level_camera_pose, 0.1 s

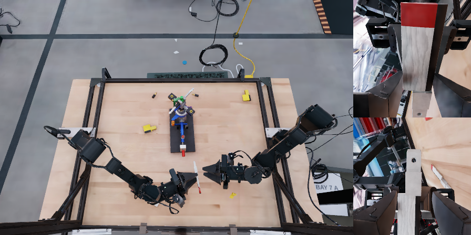R 103 892 150, -97 22 9, 17 92 -36, 37. L 57 884 127, 92 -2 40, 17 93 -34, 29. Camera 1023, -2 92 40, 100 2 0
R526723287403522509517592464037 L514721282592498540517593466029

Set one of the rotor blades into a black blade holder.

R522723288403521509517592464036 L514721282592498540517592466000
